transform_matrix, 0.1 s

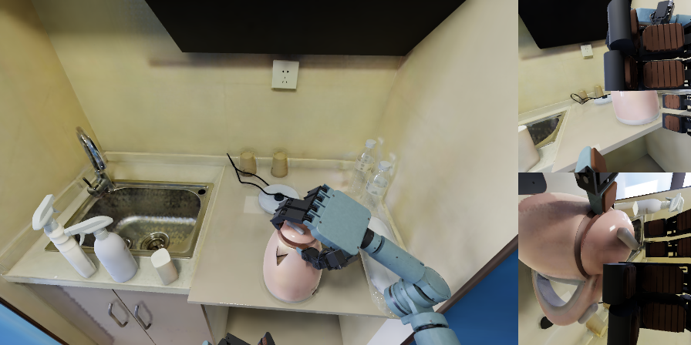R 400 -76 230, 29 37 -88, -71 -54 -46, 55, tips -74 -69 111, -85 -134 118, -63 -149 116, -14 -81 61, 6 -92 53. L 225 60 111, 97 15 -17, 17 -98 8, 93, tips -76 62 115, -96 168 113, -72 181 110, -12 82 60, 8 92 53. Base. Camera 57 1 686, 78 0 -63, 0 -100 0
right matrix: 0.644 -0.708 0.292 0.400 -0.758 -0.537 0.371 -0.076 -0.106 -0.460 -0.882 0.230; gripper: 0.055; thumb: -0.074 -0.069 0.111; index: -0.085 -0.134 0.118; middle: -0.063 -0.149 0.116; ring: -0.014 -0.081 0.061; little: 0.006 -0.092 0.053
left matrix: 0.152 0.170 0.974 0.225 0.109 -0.982 0.154 0.060 0.982 0.083 -0.168 0.111; gripper: 0.093; thumb: -0.076 0.062 0.115; index: -0.096 0.168 0.113; middle: -0.072 0.181 0.110; ring: -0.012 0.082 0.060; little: 0.008 0.092 0.053
base: 0.000 0.000 0.000

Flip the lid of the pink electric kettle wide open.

right matrix: 0.644 -0.707 0.292 0.409 -0.758 -0.537 0.371 -0.074 -0.105 -0.460 -0.882 0.236; gripper: 0.073; thumb: -0.077 -0.064 0.115; index: -0.091 -0.146 0.119; middle: -0.068 -0.159 0.116
left matrix: 0.152 0.171 0.973 0.225 0.109 -0.982 0.155 0.060 0.982 0.083 -0.168 0.111; gripper: 0.096; thumb: -0.075 0.063 0.115; index: -0.095 0.168 0.113; middle: -0.071 0.180 0.110
